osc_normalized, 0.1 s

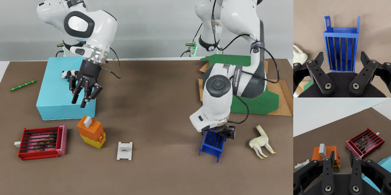R 575 -256 206, 69 -36 -63, -50 -87 -4, 39. L 666 278 76, 0 23 -97, -44 -88 -21, 87. Camera 1052 -30 889, -59 4 -81, 4 100 2

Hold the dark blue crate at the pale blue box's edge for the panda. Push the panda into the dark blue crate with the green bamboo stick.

[-0.020, -0.046, -0.004, 0.019, 0.014, -0.011, 0.12, 0.000, 0.000, 0.000, 0.000, 0.000, 0.000, -1.00]
